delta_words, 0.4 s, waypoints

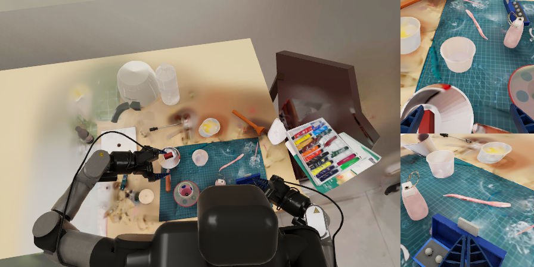R 223 1140 274, -67 45 59, 66 0 75, 2. L -153 1099 335, 82 55 18, 23 -1 -97, 88. Camera 1217, -1 92 39, 100 1 0

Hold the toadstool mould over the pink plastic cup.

R up 1 near 1 tipaway 0 close 1 L right 34 down 1 near 107 tipaway 3 cw 16 tipright 18 open 7
